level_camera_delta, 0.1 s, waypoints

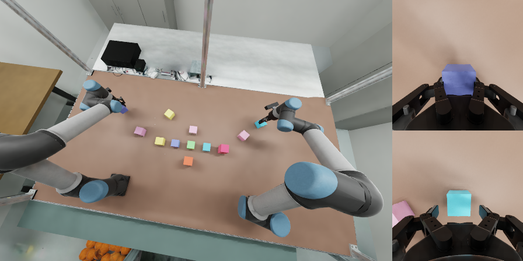R 563 868 327, 0 100 0, 93 0 36, 85. L -641 872 450, 0 100 -1, 77 0 64, 50. Camera 959, 0 96 27, 100 0 0

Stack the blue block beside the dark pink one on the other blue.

R501500499500501500501 L640483474500521500460
